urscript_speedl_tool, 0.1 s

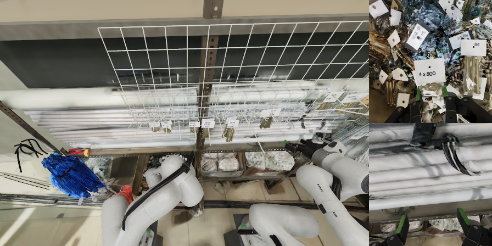R 588 674 449, -3 54 84, 100 -3 5, 88. L -164 1233 411, -20 94 27, 82 1 58, 37. Camera 1370, -1 75 66, 100 1 0

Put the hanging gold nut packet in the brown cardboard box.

speedl(in_tool([0.000, 0.000, 0.000, 0.00, 0.00, 0.00]), a=5) # right
rq_move(0) # right
speedl(in_tool([0.004, 0.002, 0.023, 0.00, 0.00, 0.00]), a=5) # left
rq_move(255) # left
